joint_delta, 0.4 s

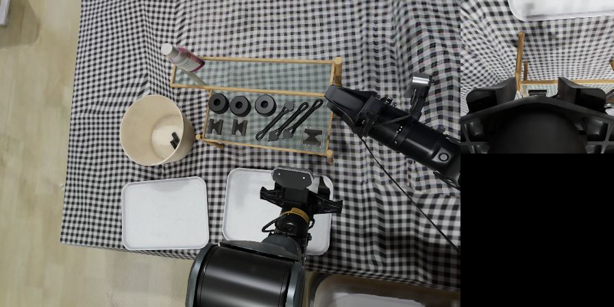R joints 41 160 -110 -27 -44 110, 474 217 349, 51 86 -5, 2 5 100, 49. L joints -5 131 -27 0 -44 1, 326 265 209, 59 -6 -81, 10 100 0, 59. Camera 296 211 931, 11 31 -95, 8 -95 -30

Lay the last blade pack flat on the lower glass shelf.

R470402719514362451501 L500500500500500500499
